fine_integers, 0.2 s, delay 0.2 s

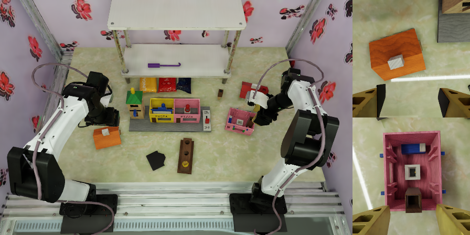R 316 -324 112, 11 40 -91, 96 -28 0, 43. L 269 248 148, 18 -1 -98, -6 -100 0, 54. Camera -166 -4 952, 49 -1 -87, -1 -100 0
31636,-32411,11244,-22769,-17024,-4907,4339,26932,24830,14772,31222,-886,2894,5382

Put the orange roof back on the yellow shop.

31770,-32390,11257,-22746,-16931,-5083,4204,27554,26870,12556,31208,2418,5247,5406
